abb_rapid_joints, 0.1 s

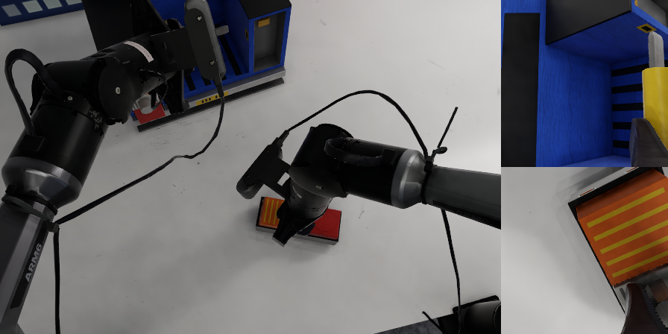R joints 46 104 -71 0 62 7, 231 -51 70, -1 0 -100, 65 -76 -1, 31. L joints -23 99 -87 -15 30 82, 455 66 249, 67 -43 -61, -70 -8 -71, 16. Camera 91 66 683, 36 -9 -93, -24 -97 0
T_ROB_R: MoveAbsJ [46.0,104.0,-71.2,-0.3,62.4,6.9], vmax, fine, tool0;
T_ROB_R: g_MoveTo 31.0;
T_ROB_L: MoveAbsJ [-22.8,99.1,-86.7,-15.1,30.3,81.9], vmax, fine, tool0;
T_ROB_L: g_MoveTo 15.6;

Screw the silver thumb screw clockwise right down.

T_ROB_R: MoveAbsJ [46.2,103.7,-70.9,-1.0,62.1,-17.5], vmax, fine, tool0;
T_ROB_R: g_MoveTo 30.8;
T_ROB_L: g_MoveTo 0.0;
